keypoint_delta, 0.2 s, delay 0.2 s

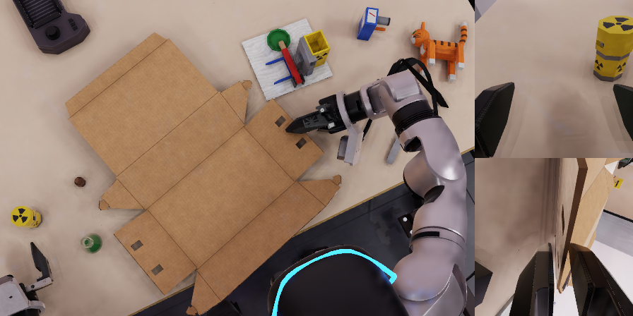R 99 885 251, -86 47 -19, -40 -86 -32, 15. L -383 884 24, -42 28 86, 91 13 40, 82. Camera 918, 0 98 22, 100 0 0

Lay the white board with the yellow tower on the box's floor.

R524487505500501501497493499 L500500500
